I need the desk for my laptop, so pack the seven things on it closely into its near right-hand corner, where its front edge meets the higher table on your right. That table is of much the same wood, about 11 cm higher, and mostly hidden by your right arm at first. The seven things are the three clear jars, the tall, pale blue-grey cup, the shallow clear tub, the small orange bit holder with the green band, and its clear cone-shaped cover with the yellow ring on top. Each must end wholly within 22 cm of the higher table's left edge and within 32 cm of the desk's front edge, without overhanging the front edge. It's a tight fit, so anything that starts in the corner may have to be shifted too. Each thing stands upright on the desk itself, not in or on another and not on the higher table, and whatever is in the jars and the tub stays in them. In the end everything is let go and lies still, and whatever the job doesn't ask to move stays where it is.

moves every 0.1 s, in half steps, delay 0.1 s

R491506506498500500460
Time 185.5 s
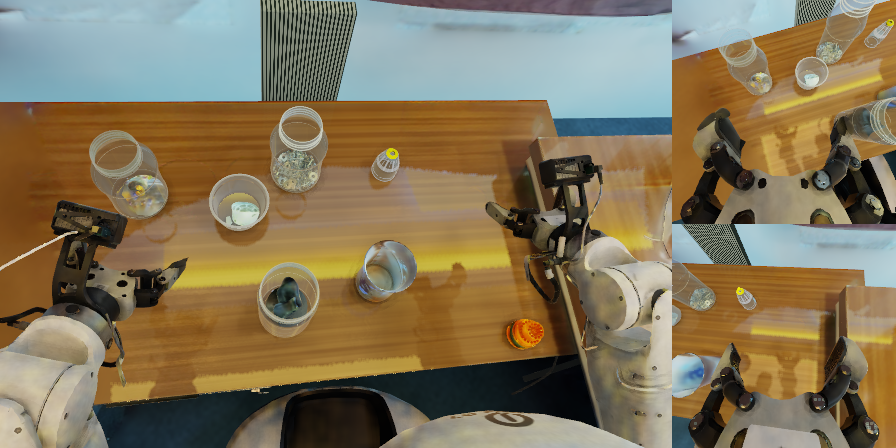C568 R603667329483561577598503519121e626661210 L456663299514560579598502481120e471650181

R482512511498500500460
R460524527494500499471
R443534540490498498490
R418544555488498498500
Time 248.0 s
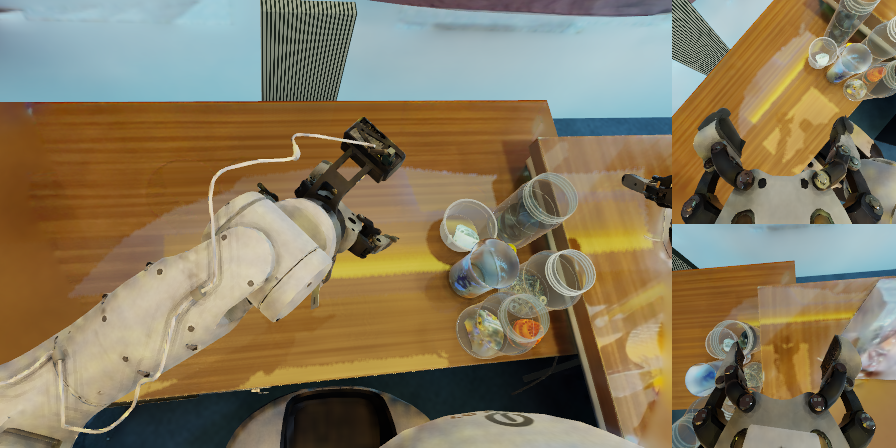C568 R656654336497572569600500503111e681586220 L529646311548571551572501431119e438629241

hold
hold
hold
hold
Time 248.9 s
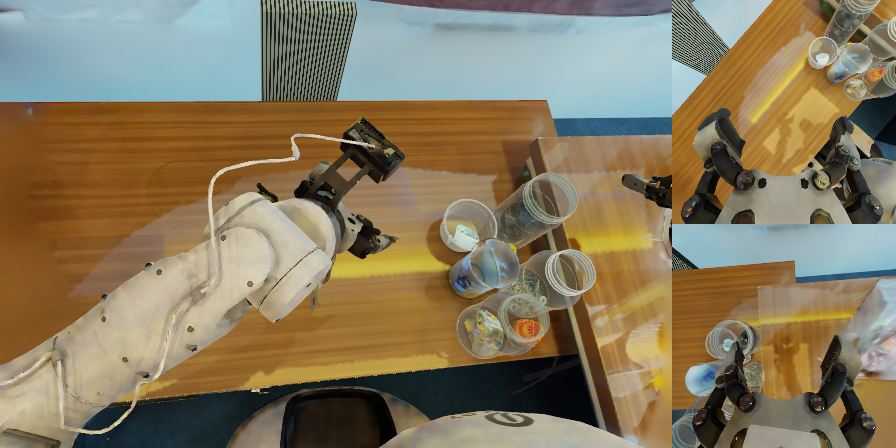C568 R656654336497572569600500503111e681586220 L529646311548571551572501431119e437629240

done
